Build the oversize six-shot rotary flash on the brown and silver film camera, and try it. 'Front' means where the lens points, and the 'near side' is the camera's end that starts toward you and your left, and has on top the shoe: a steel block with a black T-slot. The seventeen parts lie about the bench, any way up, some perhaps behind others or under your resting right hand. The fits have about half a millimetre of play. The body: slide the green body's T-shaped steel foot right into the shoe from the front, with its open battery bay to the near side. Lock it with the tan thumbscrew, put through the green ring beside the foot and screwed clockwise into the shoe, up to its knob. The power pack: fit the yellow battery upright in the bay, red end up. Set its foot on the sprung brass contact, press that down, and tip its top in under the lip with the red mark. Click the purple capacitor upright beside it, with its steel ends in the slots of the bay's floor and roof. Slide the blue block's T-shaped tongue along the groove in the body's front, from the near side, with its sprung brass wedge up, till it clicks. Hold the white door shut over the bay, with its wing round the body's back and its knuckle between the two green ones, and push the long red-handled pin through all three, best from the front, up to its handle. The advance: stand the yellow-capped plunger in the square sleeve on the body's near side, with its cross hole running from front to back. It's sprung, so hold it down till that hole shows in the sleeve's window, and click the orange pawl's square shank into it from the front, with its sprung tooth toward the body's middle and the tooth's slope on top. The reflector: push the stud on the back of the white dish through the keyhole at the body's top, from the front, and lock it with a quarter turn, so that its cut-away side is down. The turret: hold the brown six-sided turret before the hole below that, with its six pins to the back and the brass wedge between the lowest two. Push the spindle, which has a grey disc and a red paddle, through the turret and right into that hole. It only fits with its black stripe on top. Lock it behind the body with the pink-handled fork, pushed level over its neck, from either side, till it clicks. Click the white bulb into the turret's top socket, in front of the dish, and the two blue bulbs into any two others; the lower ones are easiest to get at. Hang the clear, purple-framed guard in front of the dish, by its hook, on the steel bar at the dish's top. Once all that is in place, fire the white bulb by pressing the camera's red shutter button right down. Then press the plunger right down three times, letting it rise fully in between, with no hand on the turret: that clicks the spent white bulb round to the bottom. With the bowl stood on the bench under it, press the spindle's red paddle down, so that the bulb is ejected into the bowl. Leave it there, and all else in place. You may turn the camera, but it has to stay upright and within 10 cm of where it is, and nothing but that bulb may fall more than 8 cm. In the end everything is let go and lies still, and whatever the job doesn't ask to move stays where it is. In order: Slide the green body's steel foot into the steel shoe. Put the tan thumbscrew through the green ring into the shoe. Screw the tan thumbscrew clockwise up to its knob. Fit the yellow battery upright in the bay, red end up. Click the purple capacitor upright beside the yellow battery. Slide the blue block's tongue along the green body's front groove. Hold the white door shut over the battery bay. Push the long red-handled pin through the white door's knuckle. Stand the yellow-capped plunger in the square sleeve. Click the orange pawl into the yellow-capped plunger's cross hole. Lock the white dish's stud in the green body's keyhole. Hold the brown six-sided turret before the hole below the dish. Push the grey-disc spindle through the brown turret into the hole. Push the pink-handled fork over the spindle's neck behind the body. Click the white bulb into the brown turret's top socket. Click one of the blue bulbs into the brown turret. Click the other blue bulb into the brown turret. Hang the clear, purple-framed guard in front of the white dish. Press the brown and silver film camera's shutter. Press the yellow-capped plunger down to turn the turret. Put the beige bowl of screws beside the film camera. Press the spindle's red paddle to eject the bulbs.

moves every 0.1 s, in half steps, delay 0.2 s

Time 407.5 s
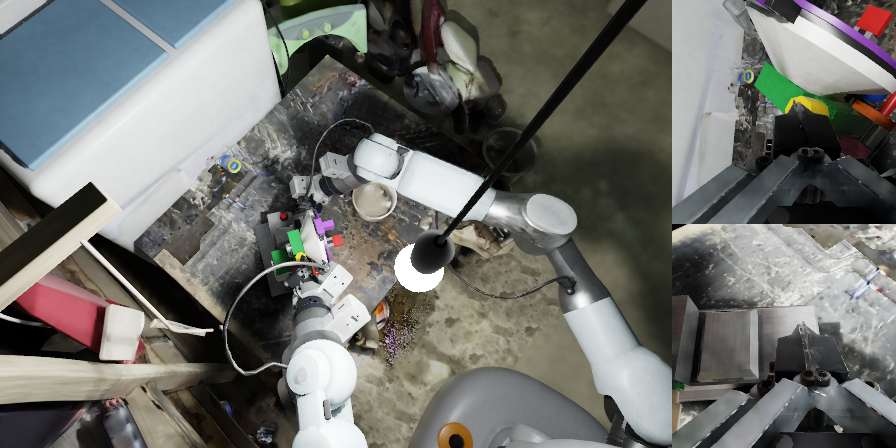C571 R461747344425565483478500598000e598698316 L479704305483565574562565456000e504642160

L496446507
L497464506
L497476506
L497482503
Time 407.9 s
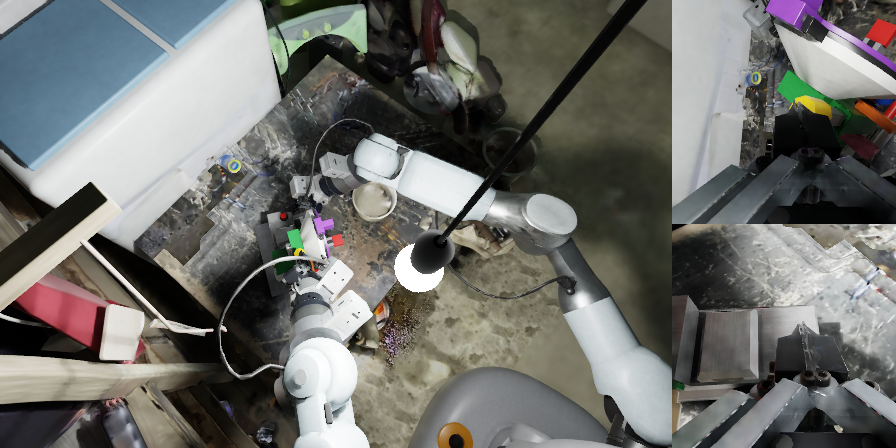C571 R461747344425565483478500598000e598698316 L478697305483565574562565457000e505640160

L499484504
L499484504
L497484506
L497482506
L499482504
L499484504
L499484504
L499484504
L499484504
L499486504
L497492503
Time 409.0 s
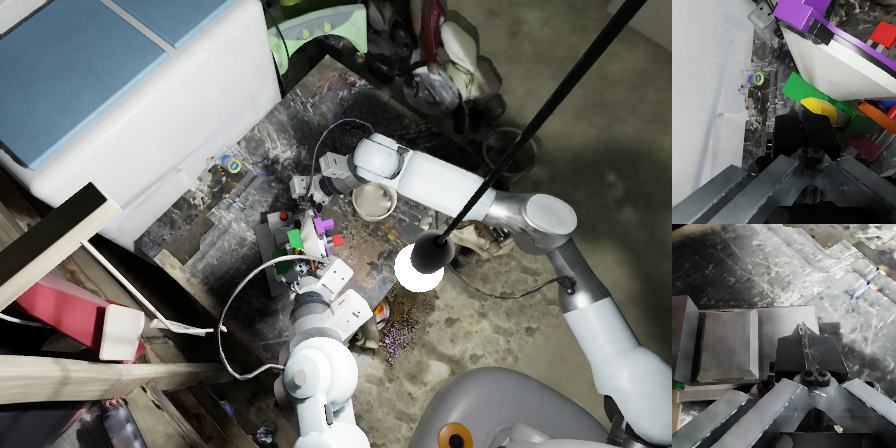C571 R461747344425565483478500598000e598698316 L478696306483565574562566457000e506639160

L499494501
hold
hold
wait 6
R537470502503502497528
